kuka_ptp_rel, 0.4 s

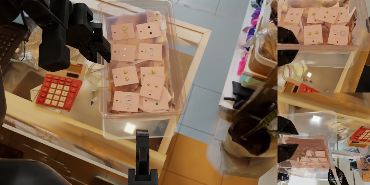R joints 78 -30 24 -154 97 35 4, 201 -194 113, 88 1 -47, 47 1 88, 20. L joints -68 24 -71 -101 -20 -14 -80, 392 -96 148, 4 -37 -93, -8 92 -38, 12. Camera 18 -186 731, 43 0 -90, 3 -100 1

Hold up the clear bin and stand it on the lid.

R: GRIP(18.5)
L: PTP_REL {A1 2.08, A2 -0.31, A3 -2.01, A4 2.45, A5 -3.14, A6 -1.53, A7 3.35}
L: GRIP(0.0)
